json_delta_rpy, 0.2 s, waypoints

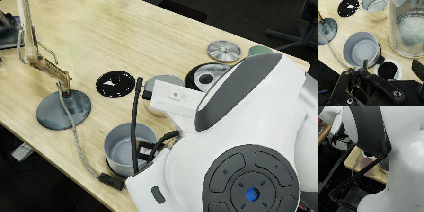R 381 292 129, 47 -40 -79, -83 -49 -25, 88. Camera 217 539 587, 42 -53 -74, -79 -61 0

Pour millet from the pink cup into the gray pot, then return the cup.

{"arm": {"position": {"x": -63.3, "y": -1.5, "z": -8.4}, "rotation": {"roll": -9.7, "pitch": -3.4, "yaw": 13.5}}}
